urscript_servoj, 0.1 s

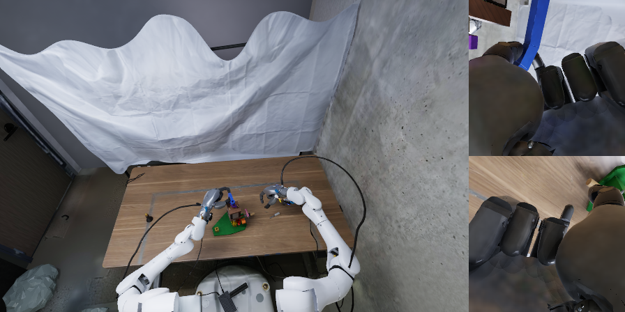R joints -32 -61 -25 -94 -10 16 46, 541 -218 153, -22 15 -97, -96 -22 18, 26, tips -69 -148 219, -68 -183 220, -31 -144 124, -10 -148 121, 4 -149 111. L joints 34 46 50 -117 8 15 22, 563 -20 253, 34 -81 -48, 93 24 27, 12, tips -46 150 222, -45 170 222, -23 143 133, -4 147 129, 11 154 118. Camera -90 -40 1311, 67 -1 -75, -6 -100 -3
servoj([-0.5518, -1.0640, -0.4293, -1.6403, -0.1703, 0.2794, 0.7977]) # right
rq_move(184) # right
set_thumb([-0.069, -0.148, 0.219]) # right
set_index([-0.068, -0.183, 0.220]) # right
set_middle([-0.031, -0.144, 0.124]) # right
set_ring([-0.010, -0.148, 0.121]) # right
set_little([0.004, -0.149, 0.111]) # right
servoj([0.5899, 0.7979, 0.8781, -2.0343, 0.1460, 0.2673, 0.3781]) # left
rq_move(223) # left
set_thumb([-0.046, 0.150, 0.222]) # left
set_index([-0.045, 0.170, 0.222]) # left
set_middle([-0.023, 0.143, 0.133]) # left
set_ring([-0.004, 0.147, 0.129]) # left
set_little([0.011, 0.154, 0.118]) # left

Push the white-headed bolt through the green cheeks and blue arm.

servoj([-0.5803, -1.0993, -0.4350, -1.6020, -0.2524, 0.3914, 0.7217]) # right
rq_move(183) # right
set_ring([-0.010, -0.148, 0.122]) # right
set_little([0.004, -0.150, 0.111]) # right
servoj([0.5891, 0.7983, 0.8780, -2.0320, 0.1430, 0.2686, 0.3740]) # left
rq_move(255) # left
set_thumb([-0.047, 0.149, 0.222]) # left
set_little([0.011, 0.155, 0.117]) # left
